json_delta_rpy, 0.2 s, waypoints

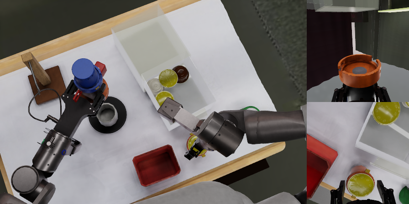R 225 -176 69, 11 6 -99, 50 -86 0, 66. L 428 28 262, 64 -77 -1, 77 64 0, 48. Camera 97 9 1214, 24 -10 -97, -39 -92 0

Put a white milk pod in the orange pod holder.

{"right": {"position": {"x": -0.5, "y": 1.0, "z": -0.5}, "rotation": {"roll": -0.2, "pitch": 0.1, "yaw": 0.1}, "grip": 0.96}, "left": {"position": {"x": -0.1, "y": 0.1, "z": -0.2}, "rotation": {"roll": 0.0, "pitch": 0.0, "yaw": -0.1}, "grip": 0.48}}
